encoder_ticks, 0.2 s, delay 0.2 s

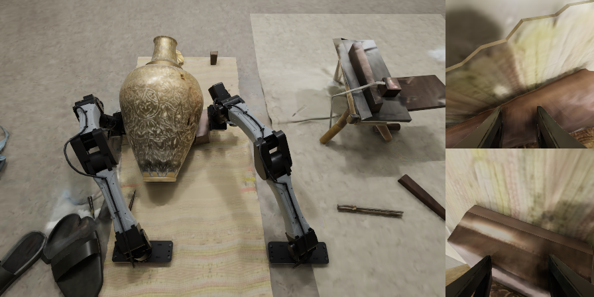R joints 29 144 129 -47 -10 111, 512 45 62, 33 37 -87, -92 -9 -38, 54. L joints 25 152 135 -73 40 -55, 502 384 26, 27 -58 -77, 93 -5 36, 33. Camera -139 -10 950, 51 1 -86, 1 -100 0
2374,3683,3517,1508,1939,3316,54,2335,3783,3583,1218,2502,1424,33

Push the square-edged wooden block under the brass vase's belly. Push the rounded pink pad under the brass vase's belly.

2367,3642,3449,1537,1937,3305,54,2347,3759,3546,1238,2502,1426,33
